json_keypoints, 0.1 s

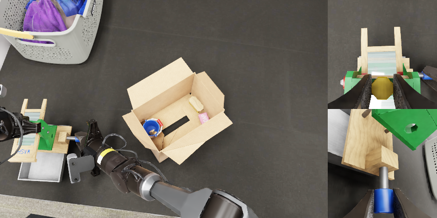R 271 247 68, 44 74 -51, 72 5 69, 19. L 263 353 210, 45 1 -89, 6 -100 2, 22. Camera 85 -12 854, 36 4 -93, 12 -99 0
{"right": {"points": [218.4, 158.2, 129.3, 257.1, 246.1, 54.8, 285.1, 248.1, 81.8]}, "left": {"points": [209.6, 352.1, 317.1, 264.6, 332.3, 210.3, 262.2, 374.1, 209.5]}}

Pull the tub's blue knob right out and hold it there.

{"right": {"points": [218.6, 155.9, 128.7, 261.7, 243.6, 57.6, 281.7, 244.8, 76.6]}, "left": {"points": [208.5, 352.1, 329.9, 268.0, 339.7, 225.3, 266.0, 370.8, 225.1]}}
